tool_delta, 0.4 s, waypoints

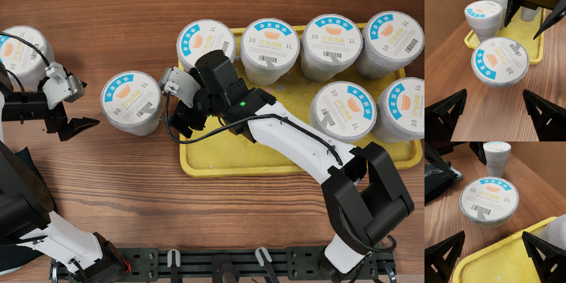R -95 743 325, -74 62 26, 34 2 94, 93. L -283 738 321, 70 65 31, 38 3 -93, 94. Camera 897, -1 95 30, 100 1 0

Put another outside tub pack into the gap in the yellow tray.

R477489531501501499501 L474512529500500500499
